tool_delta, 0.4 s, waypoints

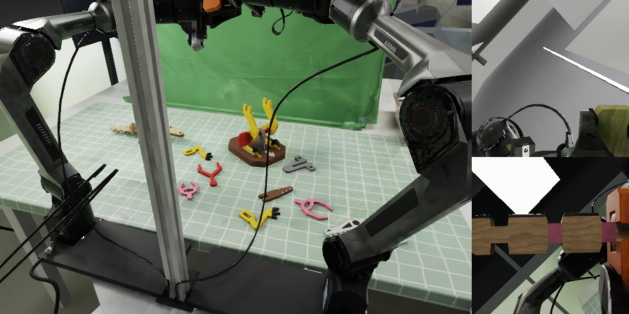R -40 22 623, -85 -7 51, 34 67 66, 8. L -1 73 722, 100 -4 -6, 1 -71 71, 24. Camera 531, 0 54 84, 100 0 0

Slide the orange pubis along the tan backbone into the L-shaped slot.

R498512499501498499492 L500500500500500500476
